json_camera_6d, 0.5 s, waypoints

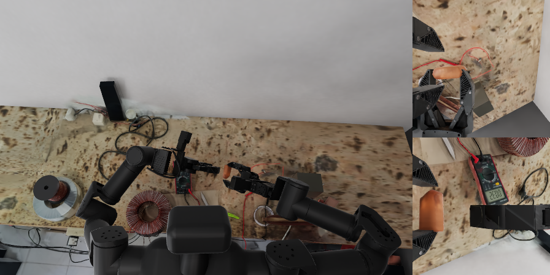R 93 149 1154, -56 -13 82, 23 -97 0, 63. L 33 130 1115, 79 18 59, 57 14 -81, 51. Camera 1282, 1 -47 -89
{"right": {"position": [0.093, 0.149, 1.154], "rotation": [-0.796, -0.184, -0.577, 0.228, -0.974, -0.004], "gripper": 0.063}, "left": {"position": [0.033, 0.130, 1.115], "rotation": [0.231, -0.973, -0.005, 0.572, 0.140, -0.808], "gripper": 0.051}}

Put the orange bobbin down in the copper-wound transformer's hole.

{"right": {"position": [0.093, 0.149, 1.154], "rotation": [-0.795, -0.183, -0.578, 0.227, -0.974, -0.004], "gripper": 0.022}, "left": {"position": [0.082, 0.144, 1.150], "rotation": [0.231, -0.973, -0.007, 0.557, 0.138, -0.819], "gripper": 0.046}}
